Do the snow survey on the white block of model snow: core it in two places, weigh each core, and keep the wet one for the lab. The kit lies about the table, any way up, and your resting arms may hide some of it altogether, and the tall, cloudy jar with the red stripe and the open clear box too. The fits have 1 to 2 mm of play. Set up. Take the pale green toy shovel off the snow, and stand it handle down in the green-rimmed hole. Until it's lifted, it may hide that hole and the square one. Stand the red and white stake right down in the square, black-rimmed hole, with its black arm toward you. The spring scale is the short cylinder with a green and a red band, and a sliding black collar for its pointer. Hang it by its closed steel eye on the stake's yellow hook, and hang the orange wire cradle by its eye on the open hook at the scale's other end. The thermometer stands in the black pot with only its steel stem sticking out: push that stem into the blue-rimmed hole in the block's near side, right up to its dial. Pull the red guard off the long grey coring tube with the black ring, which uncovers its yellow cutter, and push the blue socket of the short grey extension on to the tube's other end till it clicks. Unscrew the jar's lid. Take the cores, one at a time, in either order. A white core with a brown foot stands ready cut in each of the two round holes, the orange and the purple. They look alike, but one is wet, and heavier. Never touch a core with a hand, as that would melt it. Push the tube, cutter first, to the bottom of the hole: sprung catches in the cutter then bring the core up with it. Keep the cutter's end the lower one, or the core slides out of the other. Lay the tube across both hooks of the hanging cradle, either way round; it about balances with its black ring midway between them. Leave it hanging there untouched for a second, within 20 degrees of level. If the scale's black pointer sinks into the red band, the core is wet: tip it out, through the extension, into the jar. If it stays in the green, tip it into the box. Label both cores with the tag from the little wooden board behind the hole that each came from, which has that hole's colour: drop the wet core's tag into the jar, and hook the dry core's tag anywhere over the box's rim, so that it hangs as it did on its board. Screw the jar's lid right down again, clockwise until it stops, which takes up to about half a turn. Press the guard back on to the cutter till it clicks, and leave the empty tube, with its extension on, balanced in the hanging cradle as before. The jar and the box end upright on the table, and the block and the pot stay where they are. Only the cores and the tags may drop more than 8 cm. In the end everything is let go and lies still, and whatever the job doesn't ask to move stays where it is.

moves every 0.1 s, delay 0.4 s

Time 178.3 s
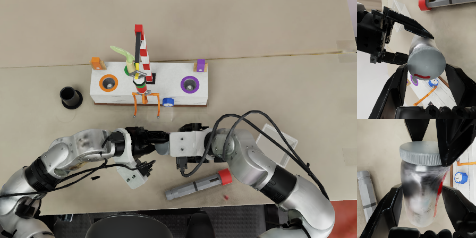C573 R498703300439577519501477597049e558666260 L491695299573566518441574469050e421679266

L500498500459463489490
L500498501460463489490
R497499499 L501499501474476493490
R497500498 L501499501489489497490
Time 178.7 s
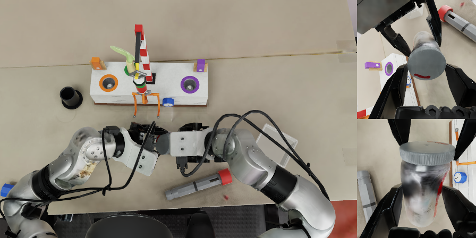C573 R499702301439577519501477597049e558666260 L491695299573566518481545413050e425683266

R497500498 L501498501
R498500499 L502498501
R498500499 L502498501
L502498502
